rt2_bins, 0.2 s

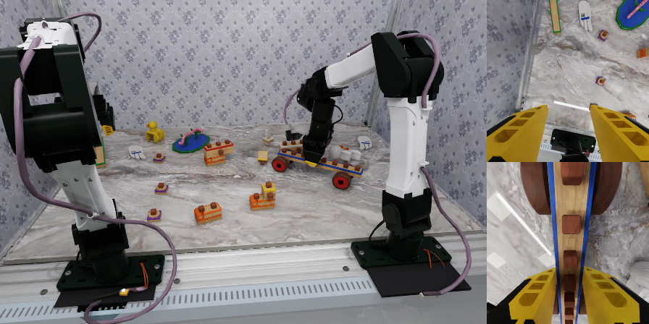R 331 -205 60, 3 4 -100, 83 -56 1, 31. L 235 378 216, 36 7 -93, 22 -98 1, 58. Camera -441 78 510, 86 -8 -50, -9 -100 0

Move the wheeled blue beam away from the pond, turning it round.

0 128 128 128 128 129 128 255 128 128 128 128 128 128 96
